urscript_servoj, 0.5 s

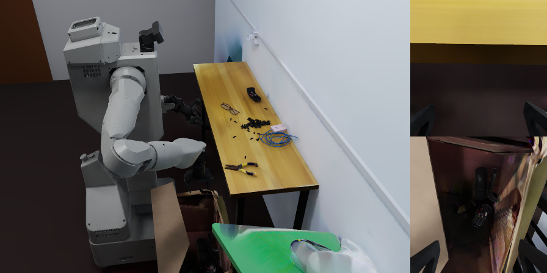R joints -56 -95 92 134 5 -34 56, 278 -376 -36, 0 -1 -100, 100 9 0, 79. L joints -38 4 4 -136 6 47 -1, 366 252 -55, 78 1 -62, 2 -100 0, 89. Camera 133 -1592 1090, 12 82 -56, 99 -14 0
servoj([-0.9702, -1.6638, 1.5984, 2.3334, 0.0890, -0.5964, 0.9847]) # right
rq_move(31) # right
servoj([-0.6652, 0.0723, 0.0745, -2.3722, 0.1132, 0.8143, -0.0187]) # left
rq_move(3) # left

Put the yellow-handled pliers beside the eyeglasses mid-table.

servoj([-1.0172, -1.6642, 1.5295, 2.3749, 0.0812, -0.6187, 1.1034]) # right
rq_move(43) # right
